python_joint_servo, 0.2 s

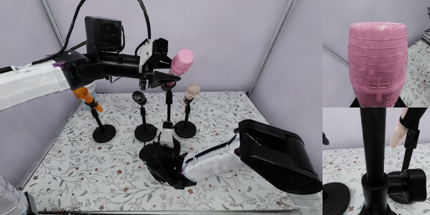R joints 71 129 74 25 77 30, 307 -9 99, 99 -13 -11, -13 -99 1, 16. L joints -44 96 96 -13 40 46, 267 -20 403, 7 -98 -17, -78 5 -62, 34. Camera -91 9 579, 77 2 -64, 2 -100 -1
right.servo_j([1.242, 2.258, 1.284, 0.432, 1.336, 0.528])
right.gripper.move(0.016)
left.servo_j([-0.772, 1.674, 1.672, -0.219, 0.704, 0.811])
left.gripper.move(0.034)

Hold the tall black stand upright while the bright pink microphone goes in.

right.gripper.move(0.000)
left.servo_j([-0.726, 1.718, 1.630, -0.164, 0.743, 0.833])
left.gripper.move(0.000)
